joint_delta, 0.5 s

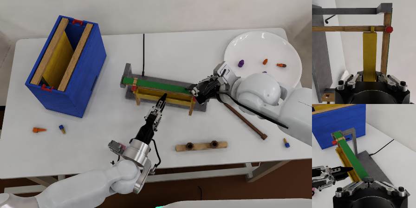R joints 18 34 -67 105 84 -34 6, 537 -81 226, 43 48 -76, 74 -67 0, 0. L joints 31 -54 52 -95 -143 -35 28, 530 -12 175, 89 -45 1, 0 1 100, 28. Camera 108 26 1081, 40 -1 -91, -2 -100 0

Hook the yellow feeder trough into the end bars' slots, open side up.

R501500500501501498500500 L515483457520527525472472
